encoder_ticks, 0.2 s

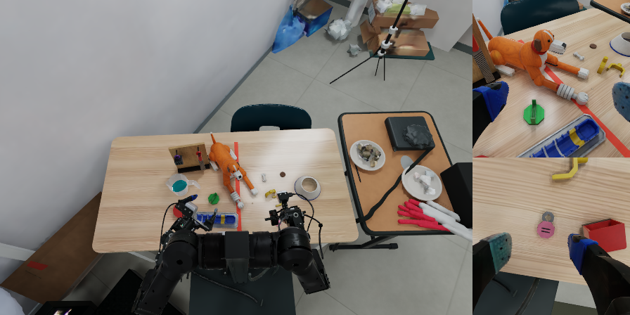R joints -21 25 -2 115 25 -2 -69, 199 -184 104, 33 9 -94, 17 -98 -3, 50. L joints 45 -33 -8 118 -22 -25 -5, 221 123 220, 78 -57 -26, -58 -81 4, 94. Camera -122 -6 1276, 46 1 -89, -2 -100 -1
1808,2334,2025,3358,2327,2023,1258,50,2562,1677,1961,3387,1802,1764,1986,94

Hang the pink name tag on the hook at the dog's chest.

1863,2317,1995,3314,2310,1986,1189,50,2562,1677,1961,3387,1802,1764,1986,94
